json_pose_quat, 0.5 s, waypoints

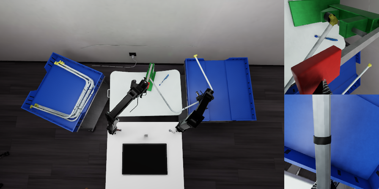R 241 -501 140, 3 -7 -100, -91 -42 0, 13. L 358 -15 328, 44 -33 -83, 81 -25 53, 0. Camera 6 3 1712, 20 1 -98, -3 -100 -2
{"right": {"position": [0.241, -0.501, 0.140], "rotation": [0.020, 0.842, -0.539, 0.033], "gripper": 0.013}, "left": {"position": [0.358, -0.015, 0.328], "rotation": [0.273, 0.786, 0.548, 0.090], "gripper": 0.000}}

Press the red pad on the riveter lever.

{"right": {"position": [0.242, -0.502, 0.129], "rotation": [0.020, 0.841, -0.540, 0.036], "gripper": 0.000}, "left": {"position": [0.354, -0.014, 0.259], "rotation": [0.272, 0.786, 0.548, 0.090]}}
